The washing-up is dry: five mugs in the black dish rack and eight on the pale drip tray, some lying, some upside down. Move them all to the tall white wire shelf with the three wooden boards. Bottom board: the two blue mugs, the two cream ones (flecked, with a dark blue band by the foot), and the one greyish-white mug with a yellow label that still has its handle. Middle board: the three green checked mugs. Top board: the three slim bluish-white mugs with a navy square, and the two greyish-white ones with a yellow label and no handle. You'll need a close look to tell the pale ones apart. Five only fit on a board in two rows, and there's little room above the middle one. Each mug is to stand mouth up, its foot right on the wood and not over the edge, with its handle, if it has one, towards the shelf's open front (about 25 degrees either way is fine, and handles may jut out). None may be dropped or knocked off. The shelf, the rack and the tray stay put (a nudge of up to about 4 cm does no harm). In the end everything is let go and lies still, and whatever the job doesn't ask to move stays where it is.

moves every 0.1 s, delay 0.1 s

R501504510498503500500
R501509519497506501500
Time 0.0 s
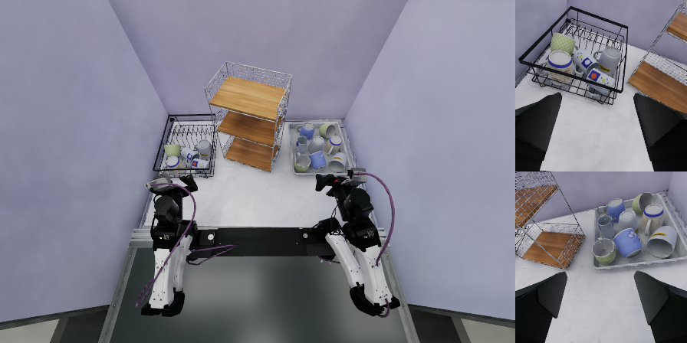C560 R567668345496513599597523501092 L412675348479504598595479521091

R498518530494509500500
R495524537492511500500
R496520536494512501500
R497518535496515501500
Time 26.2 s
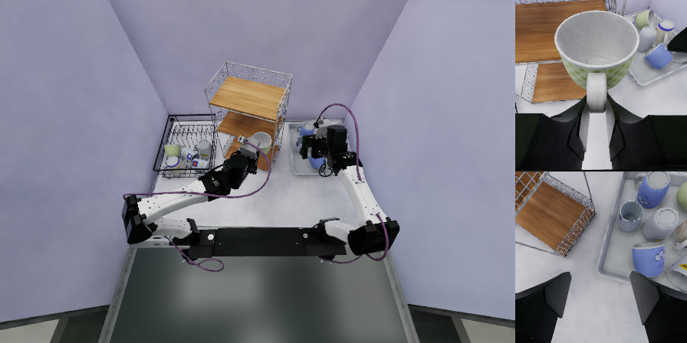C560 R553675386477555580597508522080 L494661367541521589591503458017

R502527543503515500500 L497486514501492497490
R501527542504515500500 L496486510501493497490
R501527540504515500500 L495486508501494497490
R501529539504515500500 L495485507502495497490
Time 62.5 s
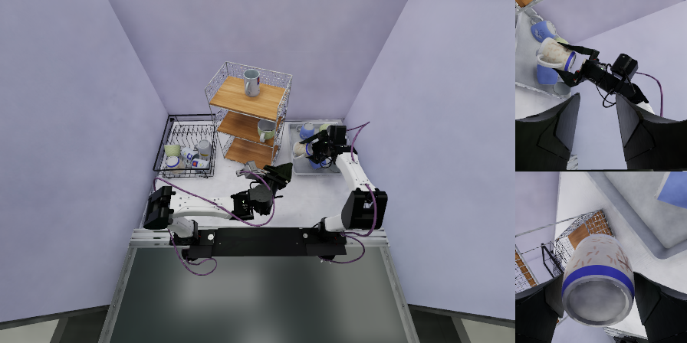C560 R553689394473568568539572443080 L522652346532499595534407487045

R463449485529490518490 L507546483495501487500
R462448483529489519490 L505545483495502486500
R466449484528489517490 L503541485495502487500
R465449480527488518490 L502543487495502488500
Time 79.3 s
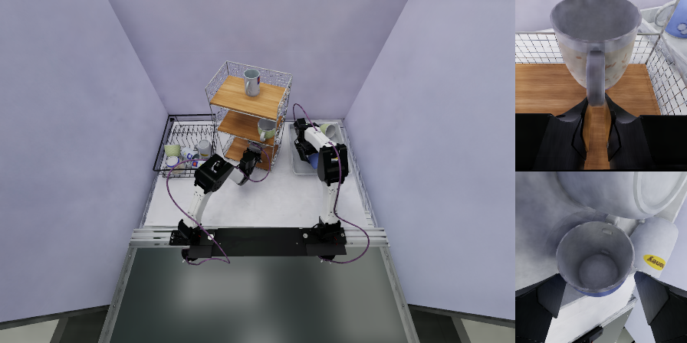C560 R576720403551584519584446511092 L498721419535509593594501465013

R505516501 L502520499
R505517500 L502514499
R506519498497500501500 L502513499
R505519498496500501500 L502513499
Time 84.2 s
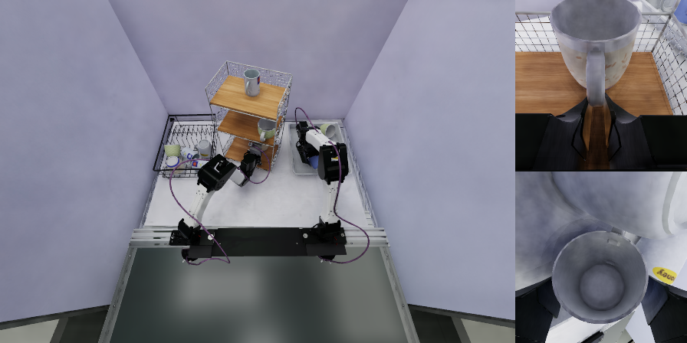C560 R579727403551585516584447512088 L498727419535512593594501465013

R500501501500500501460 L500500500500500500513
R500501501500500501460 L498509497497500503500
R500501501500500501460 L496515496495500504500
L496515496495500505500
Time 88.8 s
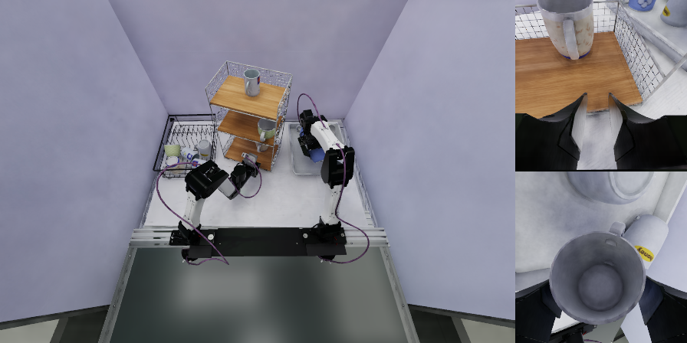C560 R573706400536591523590460519085 L496719393555512583583499445026

R480476449493480506490 L507493459500517502530
R479481446492480506490 L506495457500517503522
R486486457493484503490 L505499468500513503500
R486485457494484503490 L505499468501513503500
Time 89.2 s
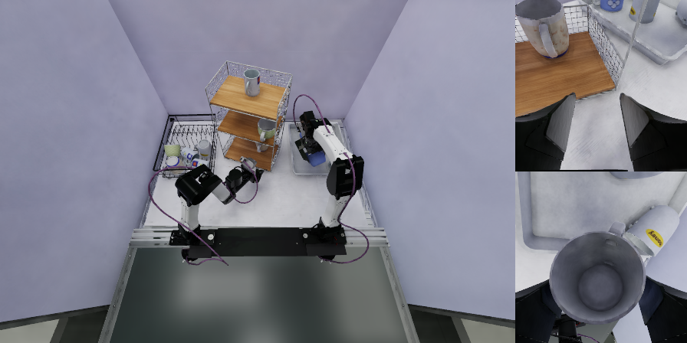C560 R566699389523594526589469533085 L498714381567510574574497433056

R487486455494484504490 L504501467500513504500
R484487448493483505490 L502502460500515504500
R488488455494485503490 L503501467500513504500
R487487454495484503490 L503502467500513504500
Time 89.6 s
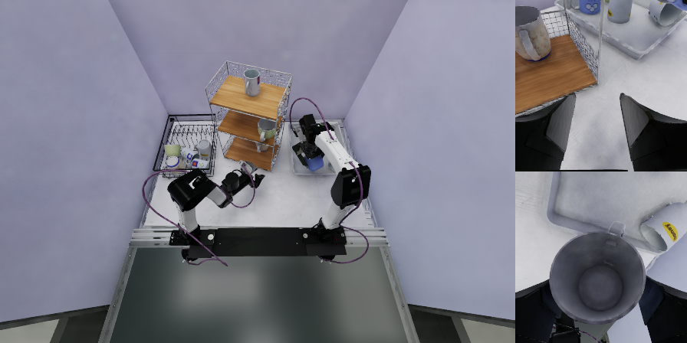C560 R561696381514595528587475541085 L499710374574508567567497426056

R488490452495484504490 L502505466500514505500
R486492445494482505490 L501507459499515505500
R490493454494485503490 L501509467499512506500
R489493454495484503490 L501510467499513505500
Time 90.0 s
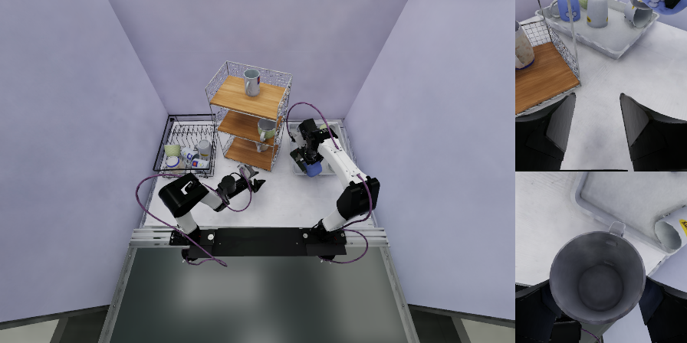C560 R556692371504596529584481552085 L500706364581505558558498419056

R488495453494484504490 L501512465499514506500
R486497446494482505490 L499513459499515506500
R491498455494485503490 L500512467499512506500
R492497454495485504490 L500511467499513506500
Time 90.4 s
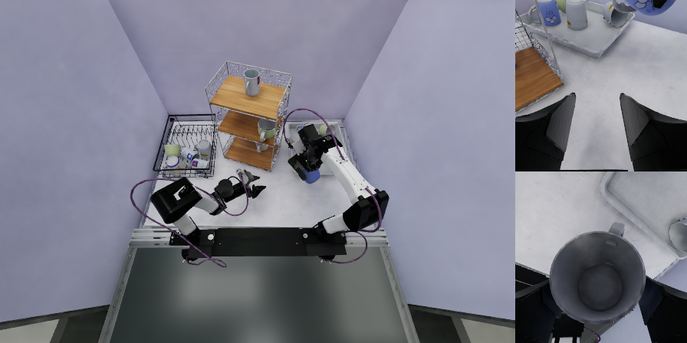C560 R551688360493595529578487561085 L501703355588503548548499412056

R491498454495484504490 L499513466499513506500
R489500449494482504490 L498515460499515507500
R487498444495480506490 L499514455500517506500
R487497443495480507490 L500512454500518506500
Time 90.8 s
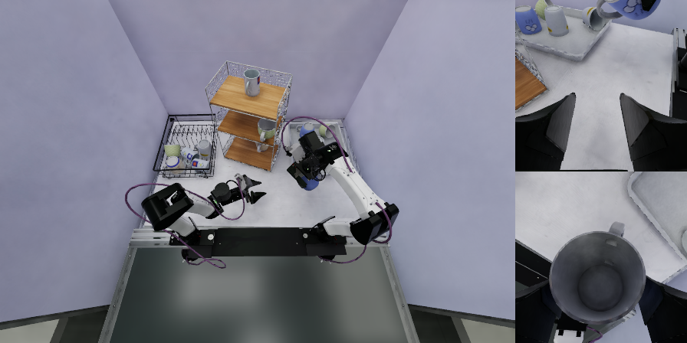C560 R546685350482594528570492571085 L502699345593501536536500407056

R489500446495482506490 L499514457500516506500
R489501447495481507490 L500515455500517506500
R489502447494481507490 L500515454500517506500
R491503453494483506490 L499518459500516507500
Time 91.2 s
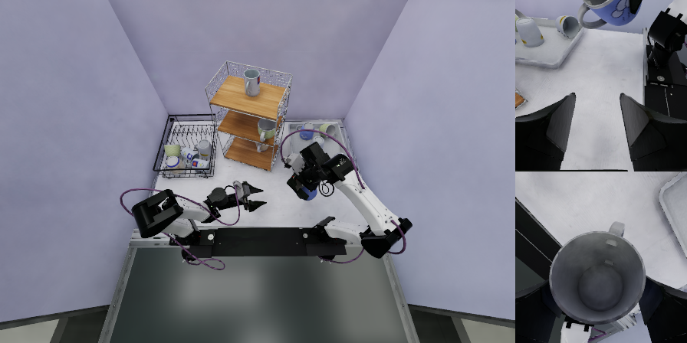C560 R541682336468591525558497582085 L503696333598497521521502402056

R491502452494482507490 L500516458500516506500
R491502452495482508490 L501515457501517505500
R492504458495484507490 L501517460500515506500
R491502455495482508490 L503515459501515505500
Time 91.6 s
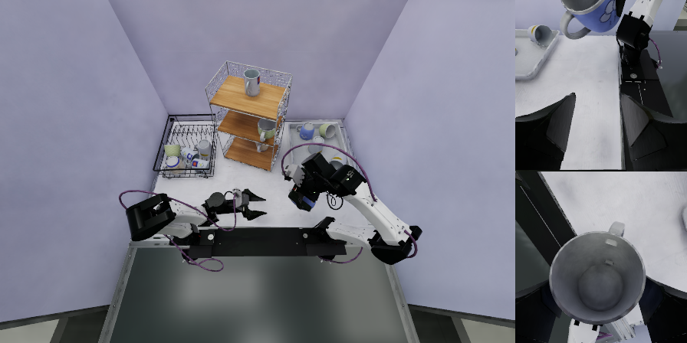C560 R537680322454587518540503592085 L504694318600495502502504400056

R490501454494481509490 L504512459501516504500
R492504464494485506490 L503515469501512505500
R490504464495483508490 L504513474501511504500
R488503466496483510490 L506510478502509503500
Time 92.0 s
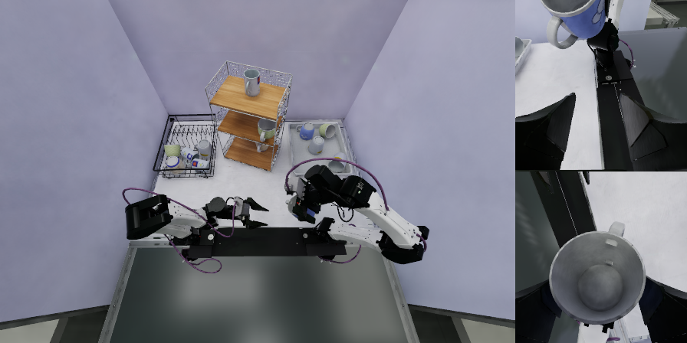C560 R535678311443582508525508596085 L506692308599494489489505401056

R489504472497484508490 L506510483502508503500
R484503473497484509490 L508509486502507503500
R482502479497486510490 L509508492502505503500
R480504479498485509490 L510507493502504503500
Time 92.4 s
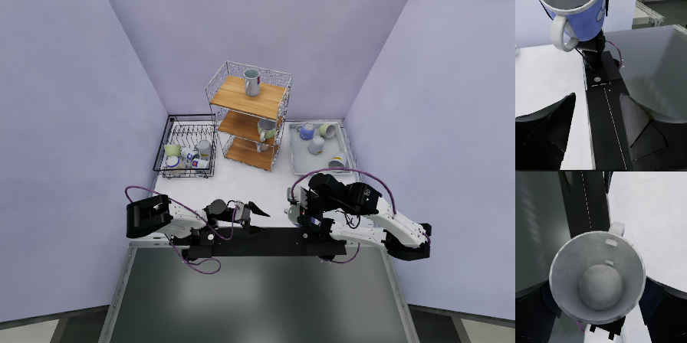C560 R534678304437578499511510599085 L506692303598493482482505402056

R480505483498486508490 L508508496502503503500
R481504487499488508490 L506511498502502503500
R482505489499490507490 L505513500502501504500
R483505490499491507490 L504512501502501504500
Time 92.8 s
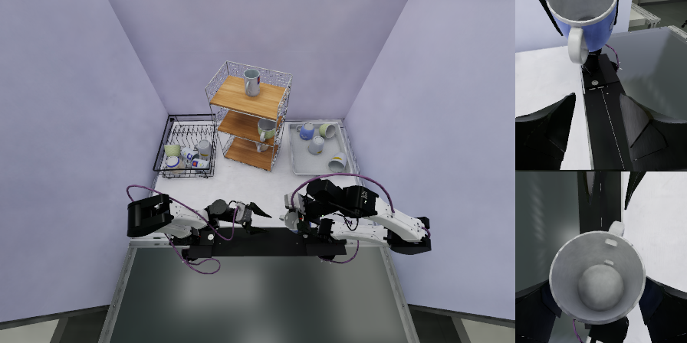C560 R530679299433574491500512599085 L508691302598493480480506402056

R486504491499492506490 L504511501502501504500
R487504493499493505490 L504511501501501504500
R487506493500493504490 L504510501501501503500
R487508492500492503490 L502510501500500503500
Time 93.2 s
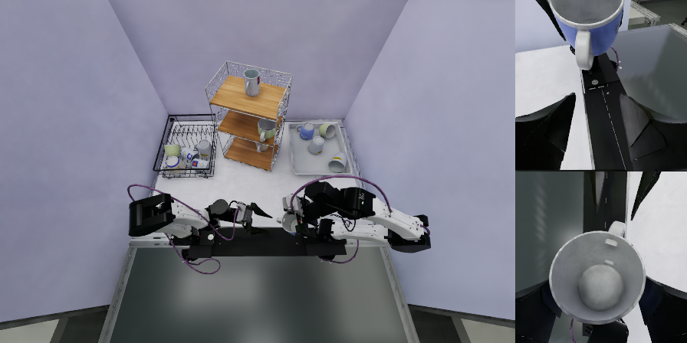C560 R528679298431571488495513599085 L508692301597494479479507402056

R489507493500492503490 L501505500
R491505496499495502490
R492503497499496502490
R493504497500496502490
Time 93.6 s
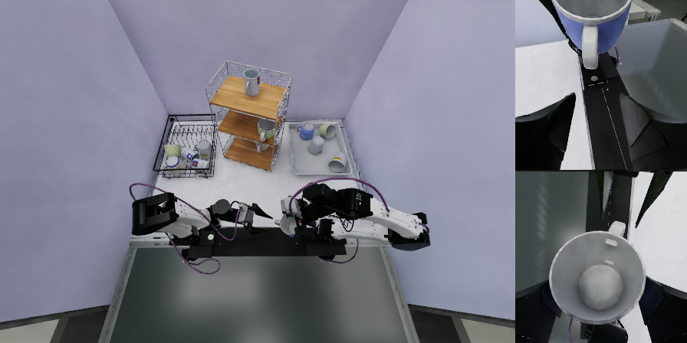C560 R526680296431571485491513599085 L509694302598496478479507403056

R493504498500496502490
R493504498500496502490
R495503498500497501490
R496501498500497501490
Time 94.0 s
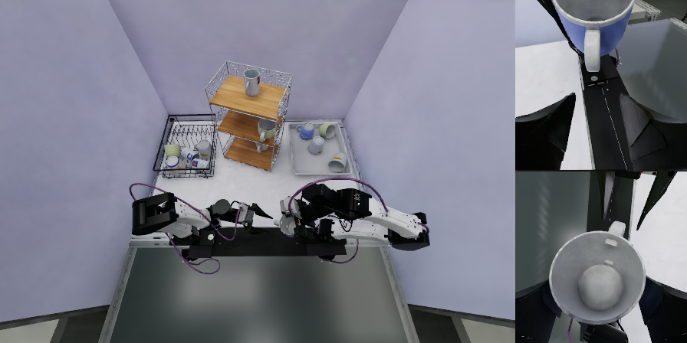C560 R525681296430570484490513599085 L509694302598496478479507403056

R497500499
hold
hold
hold
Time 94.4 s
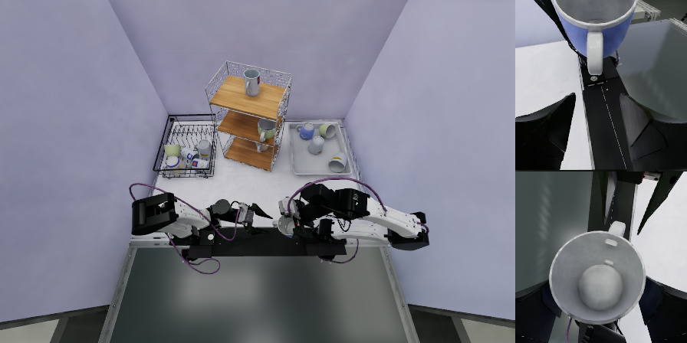C560 R524681296430569482488513598085 L509694301597496478478507403056

hold
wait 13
L508499500501498502500
L516497500501497503500
L521495499501497503500
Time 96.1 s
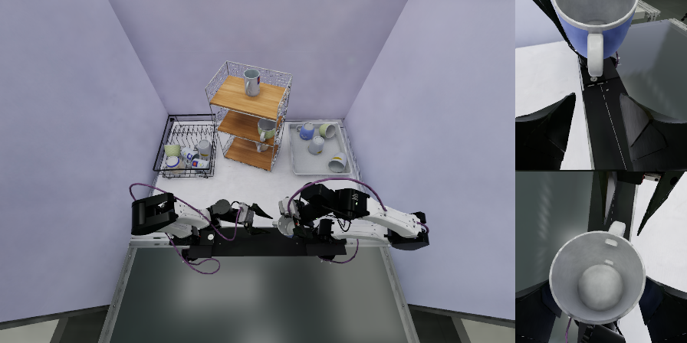C560 R524681296430569482488513598085 L510693300597496478478506403056

L520497501501496502500
L517504502501496503500
L514510502501497504500
L512510502501498504500
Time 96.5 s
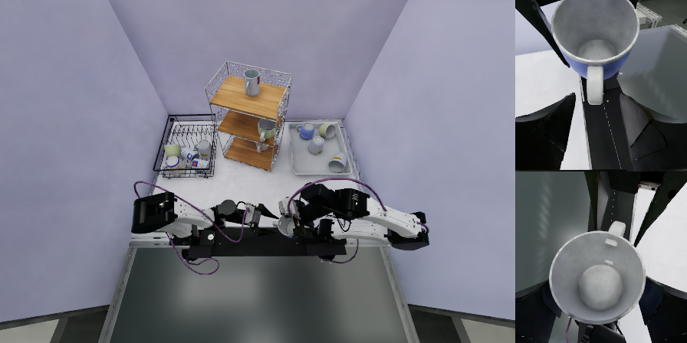C560 R524681296430569482488513598085 L516690299598496479479507402056

L508507503501498502500
L508506502
L508507500
L510506499
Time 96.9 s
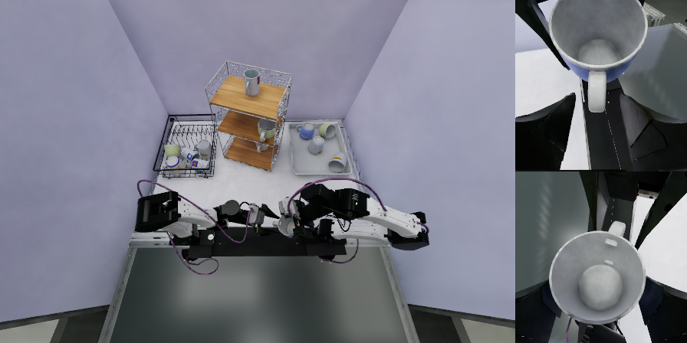C560 R524681296430569482488513598085 L518691299598497480480506402056

L509504500502500501500
L507504501
L504503502
L502506502
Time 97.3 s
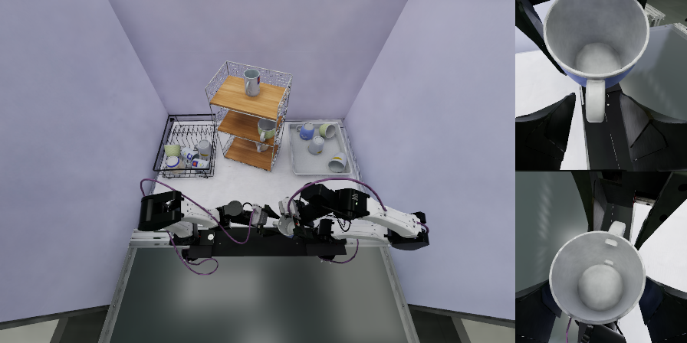C560 R524681296430569482488513598085 L520690299598497480480507402056

L501507502
L501507502
L501507502
L501506501
L501503501
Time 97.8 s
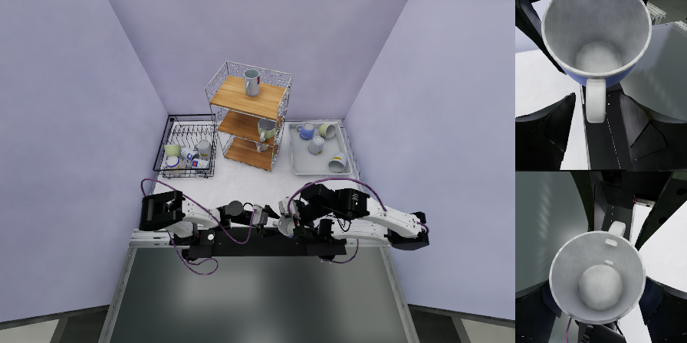C560 R524681296430569482488513598085 L521692299598499480480507402056

hold
hold
hold
hold
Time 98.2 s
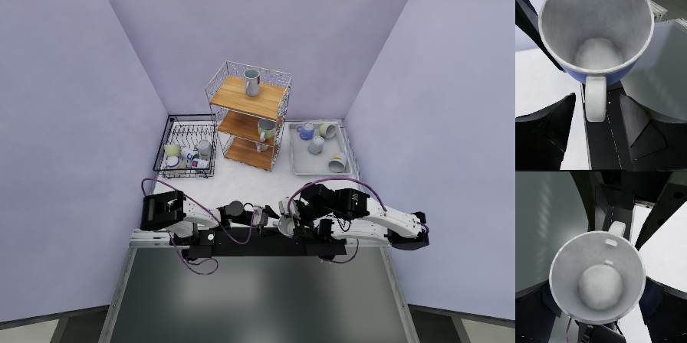C560 R524681296430569482488513598085 L521692299598499480480508402056

L500499501499500499460
L500499501499500499460
L500499500499500499460
L500497499499500499482
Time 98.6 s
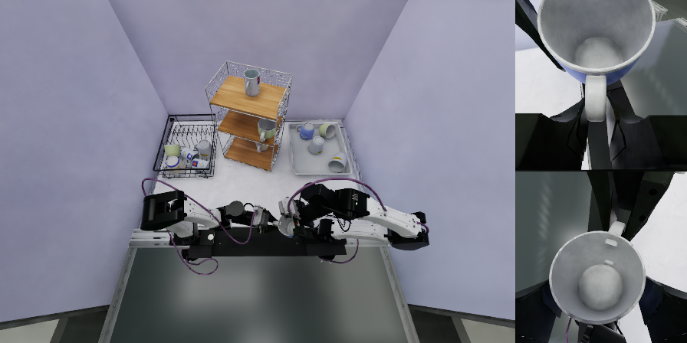C560 R524681296430569482488513598085 L521693299598499480480508402015

L500497499500500499486
L500497500500500499486
L500497500500500499486
L500497500
L500497500
L500497500
L500497500
L500497500
L500497500
L500497500
L500497499
L500497499
L500497499
L500497500
L500497500
L500497500
L500497500
L500497500
L500498500
L500498500
L500498500
L500498499
L500498499
L500498499
L500498500
L500498500
L500498500
hold
R500500500500500500514
R500500500500500500507
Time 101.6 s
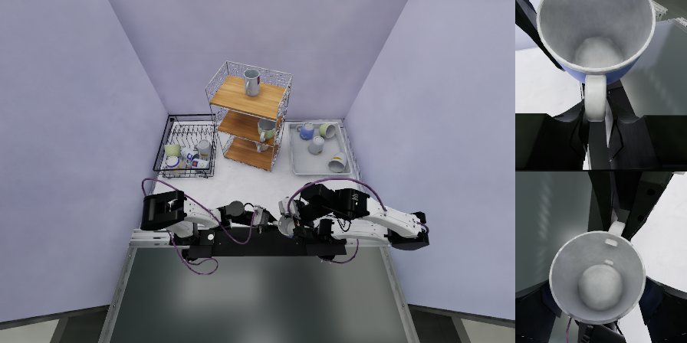C560 R524681296430569482488513598085 L521693299598500480480507402015

R500500500500500500507 L500498500
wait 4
R510499499500499498500 L494502500500497501490
R520496498499497497500 L488504500500493502490
R528487500499498497500 L478513501499489504490
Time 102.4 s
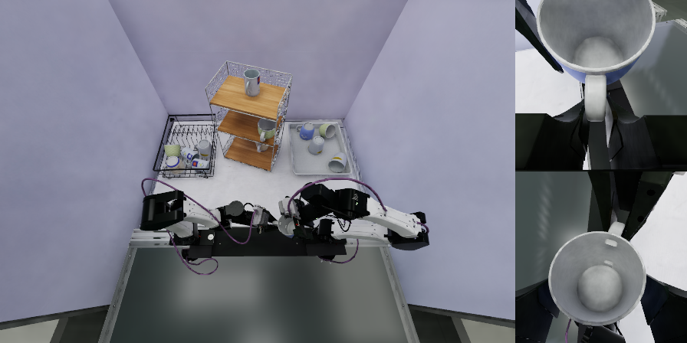C560 R525681296430569482487513598091 L521692299598499481481507402015

R533478502 L469526501498486508490
R531469505502502500500 L467537509496484511490
R529466507504506500500 L470541516496482513490
R524471506504507500500 L475536520496482512490
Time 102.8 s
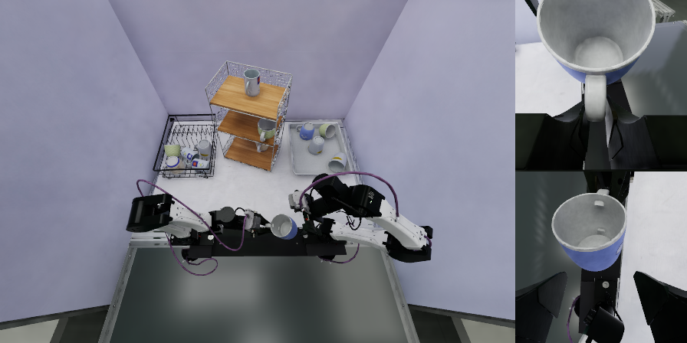C560 R531673299428568488493510599091 L513694298599500490490506401015

R517473512505509499500 L479531524496482511490
R511476520505512499500 L481528526496483510490
R506478523505512498500 L484527526496484510490
R503484532505512497500 L486527527495485510490
